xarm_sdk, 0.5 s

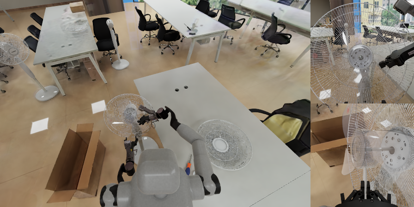R 563 122 176, 18 81 -56, 96 -28 -10, 2. L 418 188 156, 98 2 -21, 2 -100 0, 71. Camera -107 5 1189, 65 -3 -76, -9 -100 -3
right.set_servo_cartesian([563.2, 121.7, 176.3, -170.4, -55.3, 65.7])
right.set_gripper_position(27)
left.set_servo_cartesian([418.3, 187.7, 155.8, -179.9, -77.9, 1.2])
left.set_gripper_position(850)

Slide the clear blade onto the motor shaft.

right.set_servo_cartesian([568.2, 121.3, 173.0, -170.6, -55.1, 65.9])
right.set_gripper_position(0)
left.set_servo_cartesian([418.3, 187.7, 156.0, -180.1, -77.9, 1.4])
